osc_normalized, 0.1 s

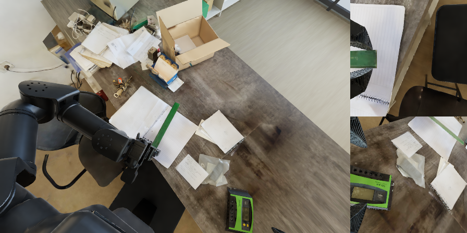R 219 -409 172, 28 58 -76, 56 -74 -36, 89. L 245 126 64, 15 2 -99, -9 100 1, 33. Camera 251 -11 813, 26 17 -95, 53 -85 0

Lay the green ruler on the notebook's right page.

[0.000, 0.000, 0.000, 0.000, 0.000, 0.000, -0.86, -0.021, -0.018, -0.035, -0.002, -0.011, -0.049, 0.53]
